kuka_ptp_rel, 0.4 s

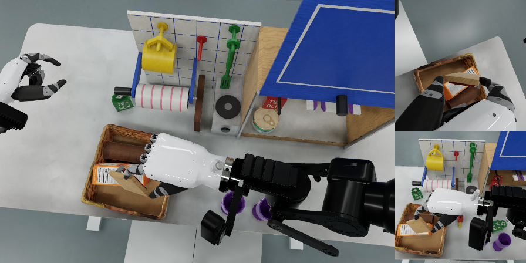R joints 97 -22 -22 108 -72 -31 8, 245 108 206, -33 61 -72, 38 78 49, 51, tips -3 132 204, -1 185 210, -19 118 166, -41 124 160, -62 131 156. L joints -17 69 -44 -91 54 22 -12, 469 337 173, 53 -75 -41, 84 39 38, 31, tips 13 118 202, 14 169 216, 27 115 170, 49 119 164, 70 124 158. Camera 176 0 757, 32 3 -95, 13 -99 1

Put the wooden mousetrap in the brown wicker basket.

R: PTP_REL {A1 -7.16, A2 6.48, A3 3.74, A4 -11.20, A5 -15.09, A6 -2.25, A7 7.54}
R: GRIP(4.3)
L: GRIP(35.0)
